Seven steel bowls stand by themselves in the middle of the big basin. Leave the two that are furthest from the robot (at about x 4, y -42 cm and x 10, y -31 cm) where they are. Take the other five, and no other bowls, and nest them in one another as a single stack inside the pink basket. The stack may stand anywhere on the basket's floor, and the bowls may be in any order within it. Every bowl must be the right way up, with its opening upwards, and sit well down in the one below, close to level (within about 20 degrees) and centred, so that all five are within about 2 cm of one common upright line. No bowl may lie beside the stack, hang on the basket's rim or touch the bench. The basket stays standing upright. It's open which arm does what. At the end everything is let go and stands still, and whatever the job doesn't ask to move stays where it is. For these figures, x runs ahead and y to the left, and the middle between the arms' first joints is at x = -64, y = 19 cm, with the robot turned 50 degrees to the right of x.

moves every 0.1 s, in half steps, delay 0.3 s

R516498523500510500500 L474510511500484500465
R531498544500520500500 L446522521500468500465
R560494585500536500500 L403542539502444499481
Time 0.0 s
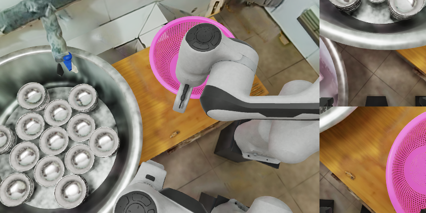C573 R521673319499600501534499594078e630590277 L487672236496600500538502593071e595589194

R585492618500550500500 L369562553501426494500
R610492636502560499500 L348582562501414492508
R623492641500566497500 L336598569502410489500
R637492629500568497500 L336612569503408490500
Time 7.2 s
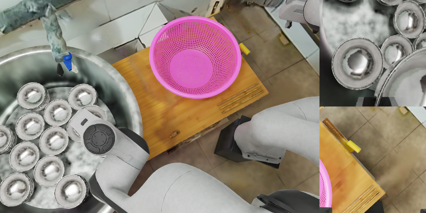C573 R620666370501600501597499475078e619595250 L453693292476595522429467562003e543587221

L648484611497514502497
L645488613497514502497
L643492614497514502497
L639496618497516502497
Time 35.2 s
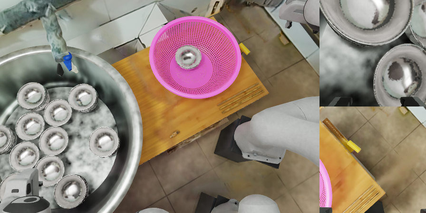C573 R620666370501600501597499475078e619595250 L387725238499595531500469595044e494623208

L502490510505508497500
L501494509503506498500
L500498507504504499500
L501500504
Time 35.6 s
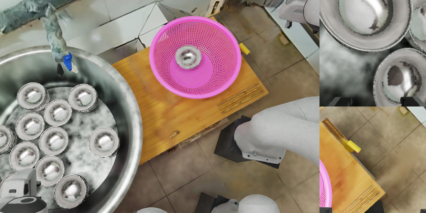C573 R620666370501600501597499475078e619595250 L386724238500595531501469595044e493625208

hold
hold
hold
hold
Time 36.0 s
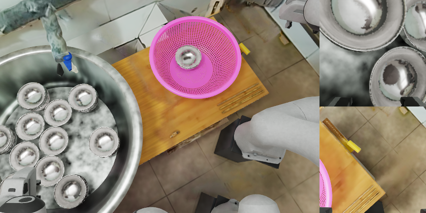C573 R620666370501600501597499475078e619595250 L386724240501595532503468595044e493625208

hold
hold
hold
hold
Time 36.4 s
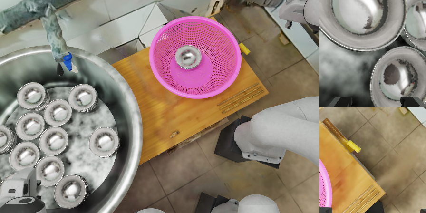C573 R620666370501600501597499475078e619595250 L386724239501595532503468595044e493625208

hold
hold
hold
L503528508500494500500
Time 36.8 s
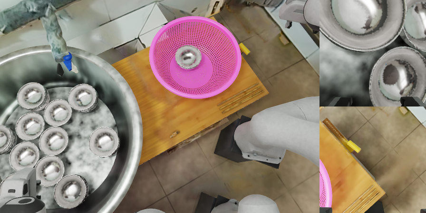C573 R620666370501600501597499475078e619595250 L386724239501594533503467594044e493626208

L506556515500486500500
L505576521500484500500
L506586525498482501500
L503580525498486501500
L502566523498490501500
L499544516497492502495
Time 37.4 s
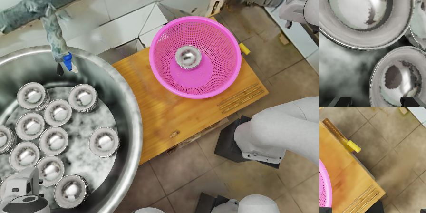C573 R620666370501600501597499475078e619595250 L387731241500594535499465594044e491628208

L494524509497494502495
L492510506497494502495
L491502504497494502495
L490502502497494502495
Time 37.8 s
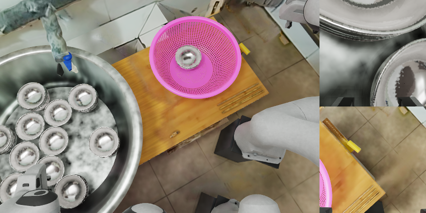C573 R620666370501600501597499475078e619595250 L388740244500594535497465594035e490633210

L491502504497494502495
L492504503497494502495
L492504503497496502495
L496504501497496502495
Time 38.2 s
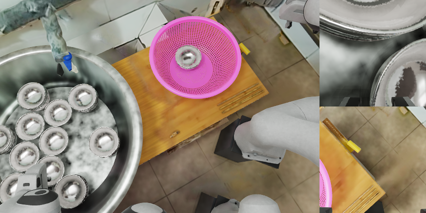C573 R620666370501600501597499475078e619595250 L388740244500594535496465594028e489633210

L496504498497498500495
L499502496497500500495
L499500496497500500495
L500500497498502501495
